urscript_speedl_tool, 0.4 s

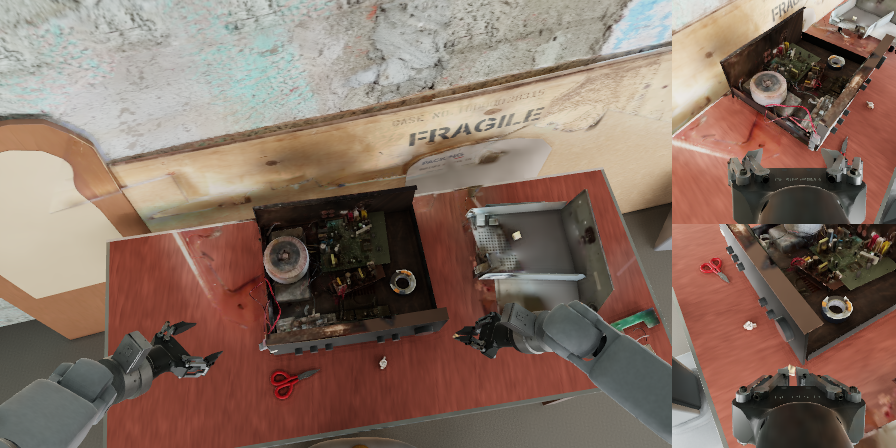R 245 1216 275, -51 84 17, 36 3 93, 10. L -276 1098 245, 44 77 46, 73 0 -69, 80. Camera 1331, -2 91 41, 100 2 0

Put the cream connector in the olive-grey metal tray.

speedl(in_tool([0.005, 0.130, -0.061, 0.01, 0.02, 0.02]), a=5) # right
rq_move(255) # right
speedl(in_tool([0.000, 0.000, 0.000, 0.00, 0.00, 0.00]), a=5) # left
rq_move(52) # left
